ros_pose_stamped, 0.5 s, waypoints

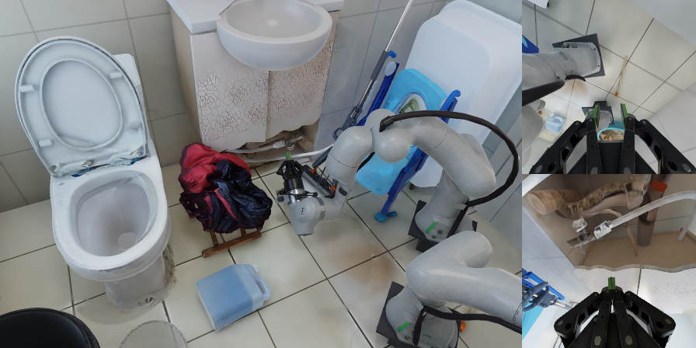R 637 -149 254, 60 -70 39, 70 70 16, 0. L -227 -144 415, 14 10 -99, -98 13 -12, 46. Camera 221 913 1295, 32 -62 -72, -87 -49 4
right_pose: {position: {x: 0.6369, y: -0.1494, z: 0.2544}, orientation: {x: 0.272, y: 0.482, z: -0.279, w: 0.785}}
right_gripper: {position: 0.0000}
left_pose: {position: {x: -0.2272, y: -0.1442, z: 0.4153}, orientation: {x: -0.660, y: 0.747, z: -0.008, w: 0.084}}
left_gripper: {position: 0.0459}

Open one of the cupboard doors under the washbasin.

right_pose: {position: {x: 0.6678, y: -0.1387, z: 0.2627}, orientation: {x: 0.179, y: 0.500, z: -0.290, w: 0.797}}
left_pose: {position: {x: -0.2342, y: -0.1535, z: 0.3464}, orientation: {x: -0.645, y: 0.757, z: -0.015, w: 0.104}}
left_gripper: {position: 0.0461}
